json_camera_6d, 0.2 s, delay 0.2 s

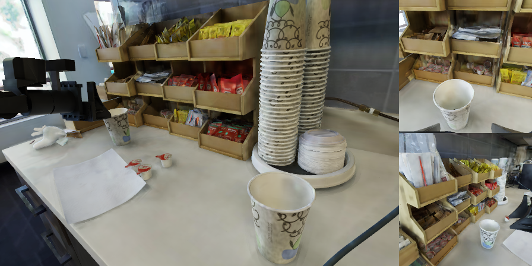R -298 -51 664, 40 -16 90, 92 7 -40, 74. Camera 320, -10 -91 -39
{"arm": {"position": [-0.298, -0.051, 0.664], "rotation": [0.004, -0.984, -0.177, 0.916, 0.074, -0.395], "gripper": 0.074}}

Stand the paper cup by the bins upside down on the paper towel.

{"arm": {"position": [-0.315, -0.063, 0.678], "rotation": [-0.025, -0.976, -0.216, 0.931, 0.056, -0.361], "gripper": 0.074}}
